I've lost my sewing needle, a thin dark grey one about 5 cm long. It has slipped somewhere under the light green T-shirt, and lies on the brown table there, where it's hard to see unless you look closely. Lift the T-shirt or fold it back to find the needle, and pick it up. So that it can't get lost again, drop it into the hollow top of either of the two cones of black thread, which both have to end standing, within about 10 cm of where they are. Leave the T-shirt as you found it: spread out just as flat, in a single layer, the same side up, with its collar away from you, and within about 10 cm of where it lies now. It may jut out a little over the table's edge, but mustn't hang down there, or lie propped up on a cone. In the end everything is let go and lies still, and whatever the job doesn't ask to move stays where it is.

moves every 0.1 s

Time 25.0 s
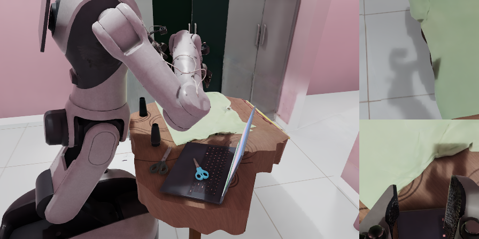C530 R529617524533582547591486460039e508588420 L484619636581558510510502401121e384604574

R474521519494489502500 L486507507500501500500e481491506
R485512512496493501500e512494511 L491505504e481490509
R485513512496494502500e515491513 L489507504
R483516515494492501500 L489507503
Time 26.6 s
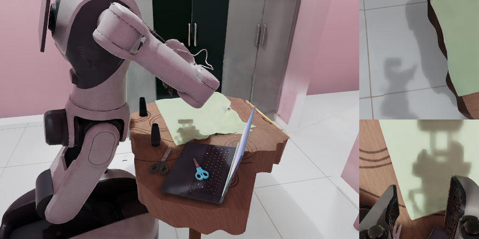C530 R499642547507595531599490507039e517586452 L469626643582557506507501400121e366591580

R474521519493490502500e501493537 L486509504
R484512513496493502500e505488525 L492506502
R488511513496493500500 L493504503e491488508
R484515514495492501500 L492503503500501501500e489484510
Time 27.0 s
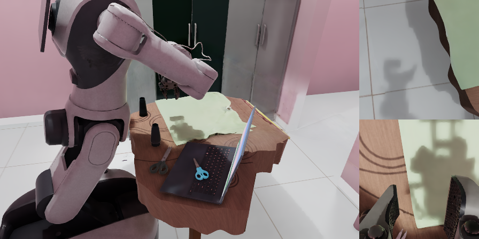C530 R492648553501597525598494519039e517584463 L466628644582557505506501400121e362588583

R479516515495492501500 L490506502
R483514512496494501500e497492526 L493504502
R489508507498496501500e502489517 L496502502
R496505506498497499500 L496502503e492486509
